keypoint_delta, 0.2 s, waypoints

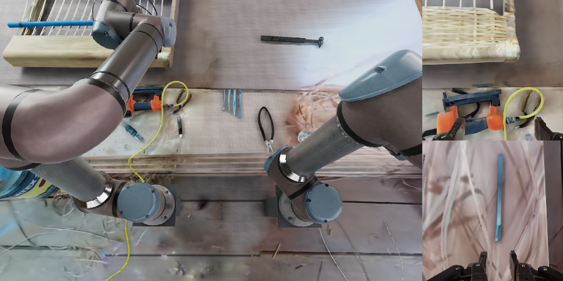R 579 909 384, 3 100 3, -5 3 -100, 31. L -268 749 606, 0 100 2, 100 1 -5, 87. Camera 999, 0 95 32, 100 0 0

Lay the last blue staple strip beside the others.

R513504499501500496501500505 L500500500504500500495500500
